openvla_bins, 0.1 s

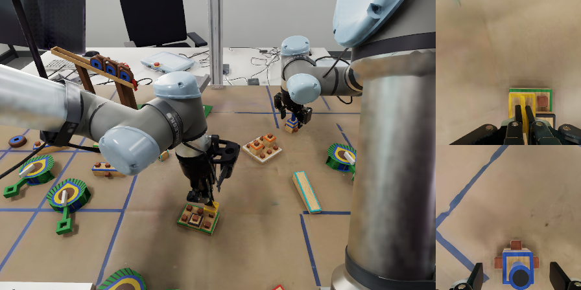R 274 -87 909, 20 60 77, 64 51 -57, 73. L -23 138 608, 16 77 61, -30 63 -72, 6. Camera 587, -1 -75 -67

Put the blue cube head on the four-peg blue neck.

129 129 130 128 128 128 214 128 128 128 128 128 128 0
